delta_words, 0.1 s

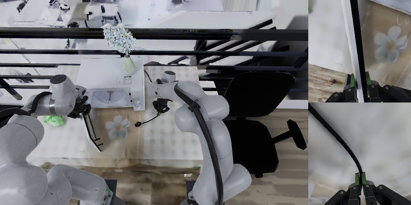R 30 1160 662, -19 93 -30, 84 -1 -54, 7. L -417 954 522, 0 100 -1, 91 1 42, 22. Camera 1201, 0 84 55, 100 0 0

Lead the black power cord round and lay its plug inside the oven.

R left 18 down 3 near 26 cw 9 tipleft 1 close 7 L right 0 close 21
